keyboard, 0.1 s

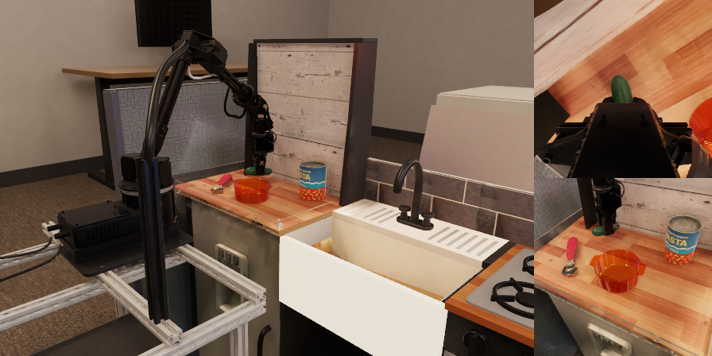R -19 311 1104, 0 100 0, 15 0 -99, 20. Camera 346, 0 29 96, 100 0 0

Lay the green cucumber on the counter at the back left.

> a1 f3 q2 x6
